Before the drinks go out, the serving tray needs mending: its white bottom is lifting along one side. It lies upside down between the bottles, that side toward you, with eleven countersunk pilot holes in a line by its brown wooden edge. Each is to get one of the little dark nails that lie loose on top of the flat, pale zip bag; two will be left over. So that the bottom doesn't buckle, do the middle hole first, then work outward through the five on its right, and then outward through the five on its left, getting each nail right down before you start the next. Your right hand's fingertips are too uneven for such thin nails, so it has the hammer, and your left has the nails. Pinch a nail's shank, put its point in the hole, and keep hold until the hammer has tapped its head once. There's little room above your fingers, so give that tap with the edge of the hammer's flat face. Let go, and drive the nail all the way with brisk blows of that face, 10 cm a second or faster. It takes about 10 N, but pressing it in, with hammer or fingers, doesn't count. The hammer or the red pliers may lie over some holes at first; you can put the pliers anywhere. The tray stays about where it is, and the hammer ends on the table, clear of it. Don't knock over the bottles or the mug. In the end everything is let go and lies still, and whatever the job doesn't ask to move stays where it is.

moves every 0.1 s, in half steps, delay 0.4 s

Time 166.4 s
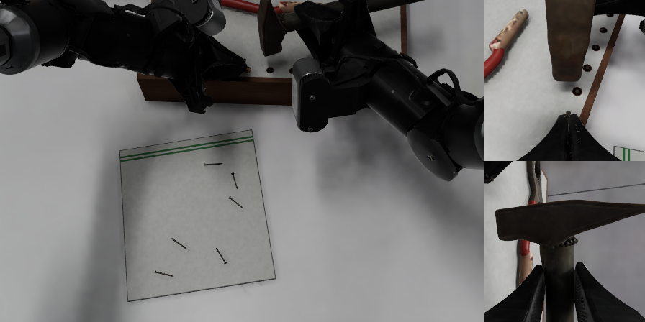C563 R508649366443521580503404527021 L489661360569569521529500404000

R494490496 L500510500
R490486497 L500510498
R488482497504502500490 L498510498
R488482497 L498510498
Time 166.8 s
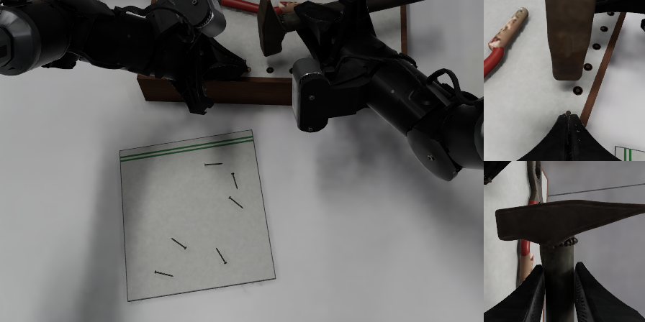C563 R508649366443521579503404528021 L489662360569569522530500404000

R488480497 L498510496
R488484497 L498510496
R490486497 L498510496
R492490499 L498510494
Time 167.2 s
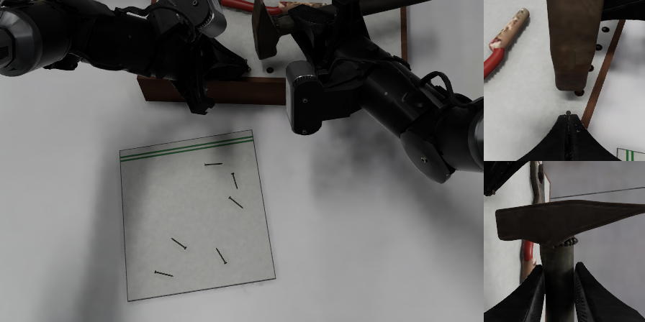C563 R506649365444522580502404528021 L489662360570568522530501405000

R494494498 L496510494
R498494500 L495510492
R500498500 L495510492
L495510492
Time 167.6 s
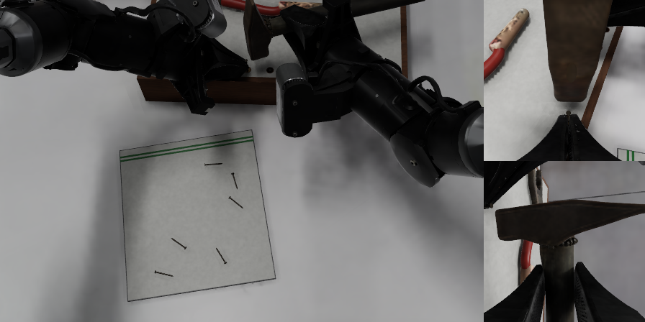C563 R505648365444521580502404527021 L489662360570568522529501404000

L495510492
L496510494
L498510496
L498508496
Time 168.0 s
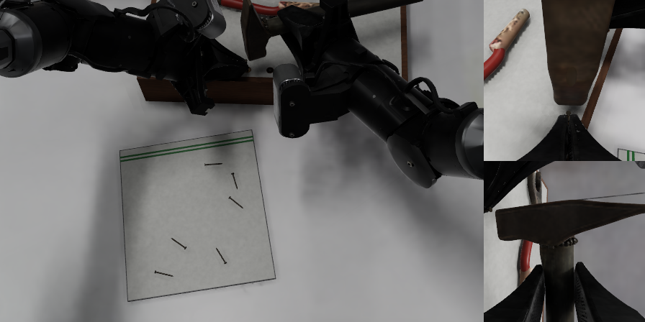C563 R504648365444521580502404527021 L489662360570568523530501405000

L498508496
L498506496
L498504496
L498504496
L498504496
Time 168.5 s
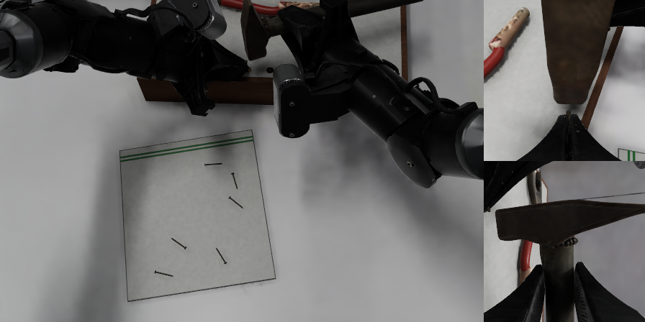C563 R504648365444521580502404527021 L489663360570568523530501405000

L498502496
L498502496
L498502496
R496474500 L498502496
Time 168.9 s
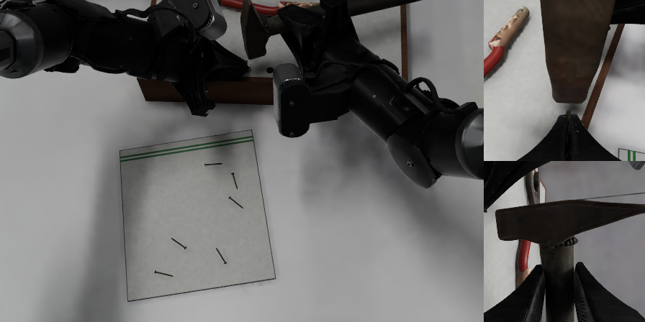C563 R504648365444520580503404526021 L489663360570568523530501405000

R492448499 L498502496
R492482499 L498502496
R494522500 L498502496
R498562500 L498502496
R500588500 L498502496
R500534500 L498502496
R502472500
R502450498496500494490
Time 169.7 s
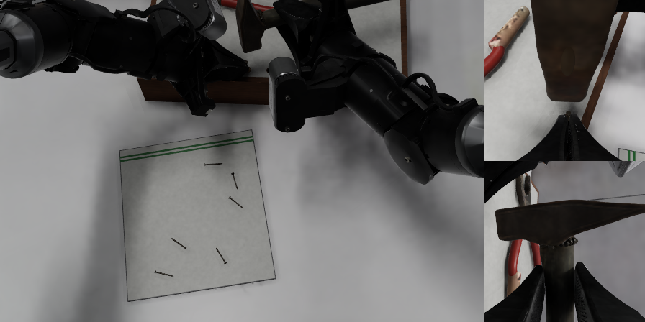C563 R503648365444519580503403525021 L489663360570568523530501405000

R502448498492500507490
R500456498491498519490
R498472498488498527490 L498502496500500500514
R498480500486498529490 L498502496500500500512
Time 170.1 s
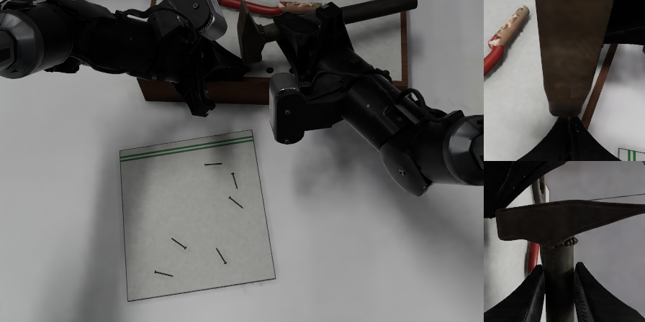C563 R503649365444520580503403526021 L489663360569568523530501405000

R500484500491500521490 L486488495500500500507
R502484502497500512490 L472476498
R498516502505500490490 L469470490492490499500
R494548500512500471490 L471462488483480493500
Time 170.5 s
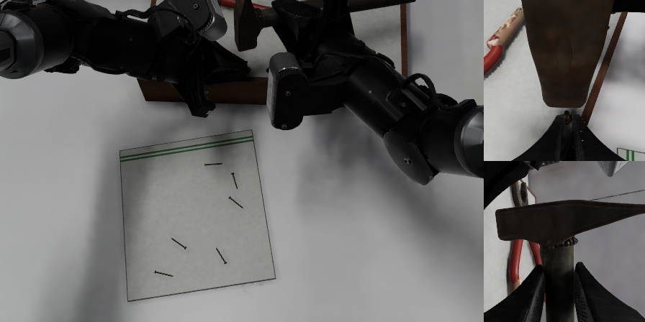C563 R502644364442517579514406531021 L489663359570568521529500404011

R490572497515500457490 L481462489475470488500
R487586491515500453490 L491462491473466484500
R494530496505500484490 L500462494471466482500
R504478502495498512490 L502460496471464482500
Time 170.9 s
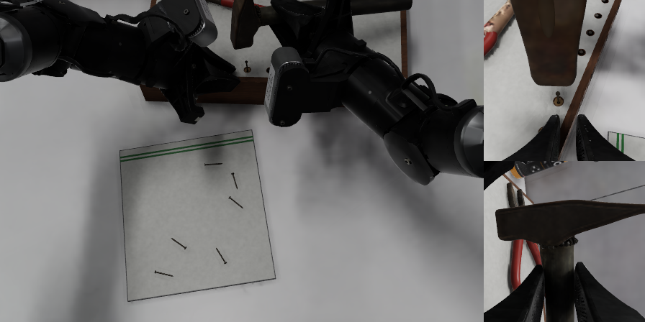C563 R502646365442517580513406530021 L484663357568571520532496405011

R512458503482498531490 L504458498470464480500
R516434505481498541490 L504458498470464480500
R510474501491500515490 L504458498470464480500
R500528496501500484490 L506458500470462480500
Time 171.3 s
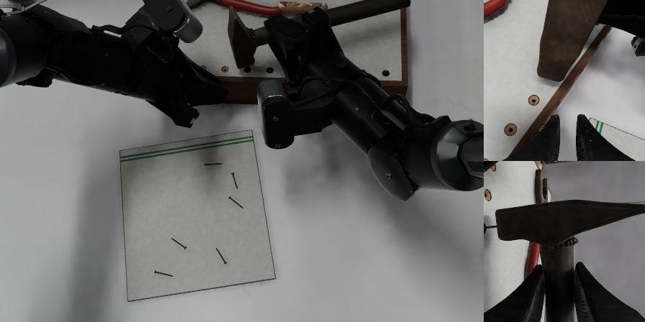C563 R500651364444519581502403524021 L482663353567572519548477416011

R493574492509500459490 L506460500470462480500
R489596487511500451490 L506460500470462480500
R495544492501500480490 L508460501469462482500
R506480502493500513490 L508460501469462482500
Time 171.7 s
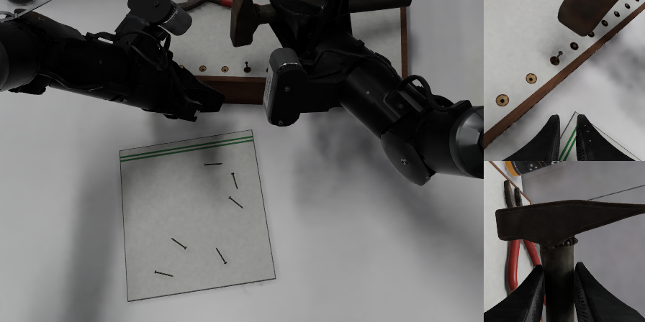C563 R501645365442515580514405528021 L481663349567572517561459432011

R514456503482498531490 L508460501471464482500
R516432503481498543490 L508464497471466482500
R510472501493498515490 L508464497471466482500
R500528496503498484490 L508464497471464482500
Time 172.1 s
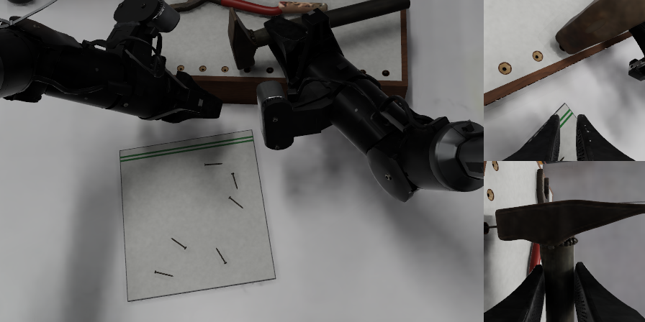C563 R500652364444519581502403524021 L480662347567572516571444457011

R491574491509498459490 L508464499469462482500
R487596487511500451490 L508464501469462482500
R495540492501500482490 L508464503469462482500
R504478502493500513490 L508464503471464482500
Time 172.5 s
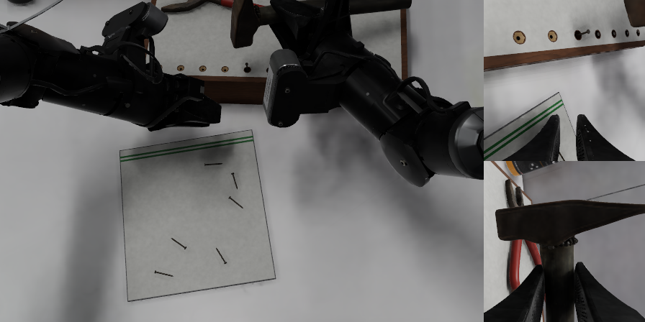C563 R502645365442515580514405528021 L480663343567573514574435482011

R512458503482498531490 L508464505471464482500
R518432505481498541490 L508466505471462482500
R510472501493500515490 L508466505471462482500
R500528496503500484490 L508466505469462484500
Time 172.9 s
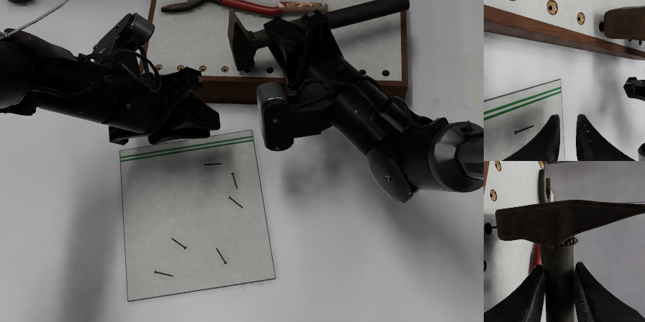C563 R500652364444519581502403524021 L480663340568573512572431511011

R493574490509500459490 L509466507469462484500
R487596487511500451490 L509468507469462484500
R495540492501498482490 L508470505469464484500
R504478502493498513490 L508470505471464484500
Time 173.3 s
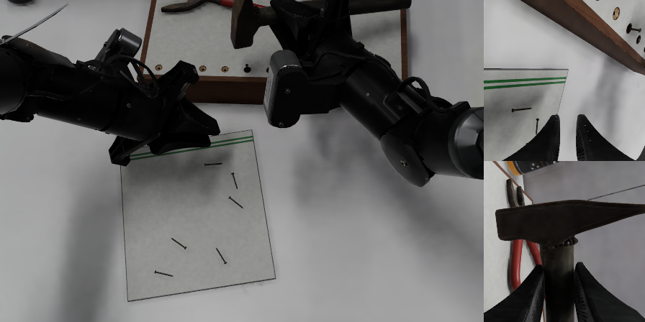C563 R502646365442515580514405528021 L480663338568572511565434538011

R512456501482498531490 L509472507471464484500
R518432505481498543490 L509472509469462486500
R510472501493500517490 L509472509469462486500
R500528496503500484490 L509474509469462484500
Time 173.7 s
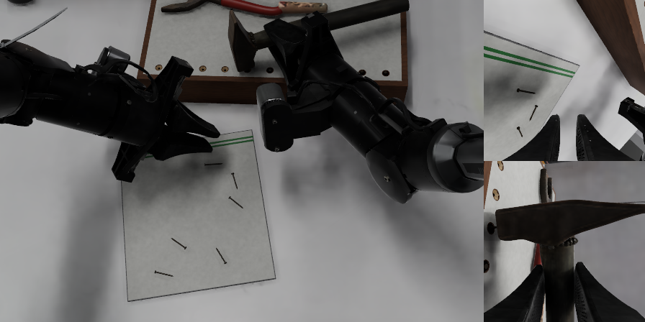C563 R500653364444519581501403524021 L480664336569572509554441560011

R493574490509500459490 L509476509469464486500
R487594485511500451490 L509478511469464486500
R495540492503498480490 L507480512467462486500
R506478502493498513490 L507484512467462486500
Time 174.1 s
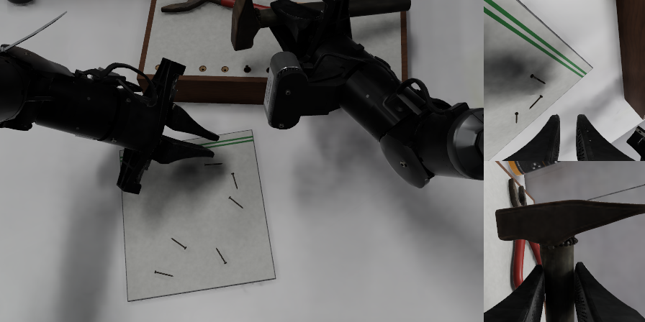C563 R502647365442515580514405528021 L480664334569572508537456582011

R512456501482498531490 L507488512465462486500
R516432505481498543490 L509490511465462486500
R510472501493500515490 L509490511469466486500
R500528496503500484490 L509488513473470488500
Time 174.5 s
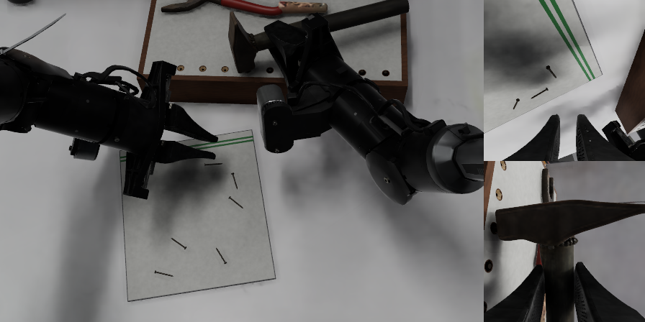C563 R500654364444519581501403524021 L480664333569572507520472594011

R493572492509500459490 L507492514481478489500
R489586489509500455490 L507496514487486491500
R489570489506498466490 L507492516495492492500
R496520496501498486490 L509486517499492492500
